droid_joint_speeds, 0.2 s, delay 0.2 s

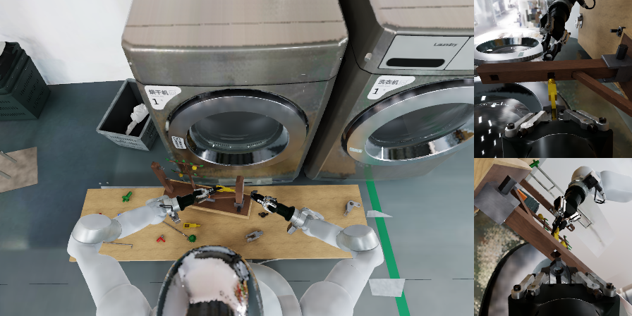R joints -12 50 -83 55 -46 -25 79, 478 -100 314, 42 88 23, -69 14 71, 25. L joints -2 -49 93 -64 32 -19 -59, 516 52 317, 36 -93 -2, 0 2 -100, 6. Camera 41 -41 1491, 47 1 -88, -3 -100 -2

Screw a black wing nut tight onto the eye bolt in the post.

[0.00, 0.00, 0.00, 0.00, 0.00, 0.00, 0.00, 1.00, 0.00, -0.01, -0.01, -0.05, -0.01, 0.04, 0.04, 1.00]
